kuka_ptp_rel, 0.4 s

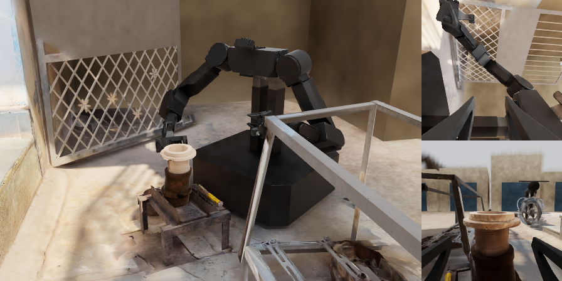R joints -23 43 60 -80 -37 18 -50, 524 -139 396, 53 77 36, 83 -56 0, 99. L joints -8 -27 9 125 125 30 -79, 349 145 525, -1 -100 4, 7 4 100, 37. Torso joints 303. Base. Camera 1591 1044 989, -70 -63 -34, -67 74 0

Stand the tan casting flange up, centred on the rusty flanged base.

R: PTP_REL {A1 0.41, A2 0.49, A3 -0.01, A4 -0.55, A5 -0.02, A6 0.00, A7 0.00}
R: GRIP(100.0)
L: GRIP(37.9)
